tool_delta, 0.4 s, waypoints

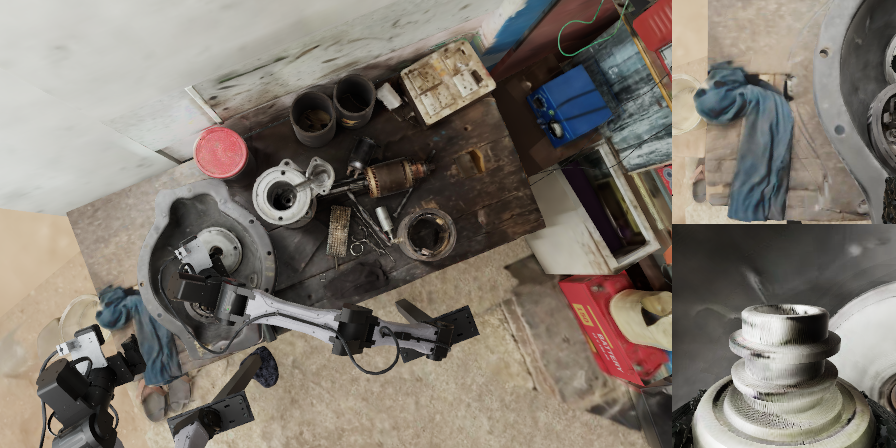R -340 1259 -37, -52 79 31, 80 33 51, 59. L -454 1082 -196, -17 88 45, 94 1 34, 93. Camera 1404, 0 100 5, 100 0 0

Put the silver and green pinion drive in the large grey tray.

R501508534495511501458 L500500500500499502501
